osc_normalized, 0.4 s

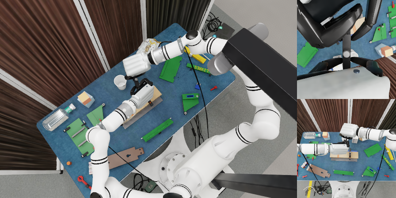R 489 -1 359, -1 8 -100, 33 94 8, 15, tips -10 81 127, -8 120 133, -15 88 81, -33 87 76, -52 92 73. L 449 15 353, 82 -21 -53, -32 -94 -11, 15, tips -7 79 136, -5 118 142, 6 89 89, 23 90 84, 42 97 82. Camera 139 207 1201, 26 -21 -94, -64 -77 0

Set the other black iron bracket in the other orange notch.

[-0.004, 0.001, 0.000, 0.000, 0.000, 0.000, 0.36, 0.000, -0.025, 0.008, -0.002, 0.025, 0.009, 0.000, 0.000, 0.000, 0.000, 0.000, 0.000, 0.000, 0.000, 0.000, -0.014, -0.010, 0.001, -0.004, 0.006, -0.012, 1.00, 0.000, 0.000, 0.000, 0.000, 0.000, 0.000, 0.000, 0.000, 0.000, 0.000, 0.000, 0.000, 0.000, 0.000, 0.000]
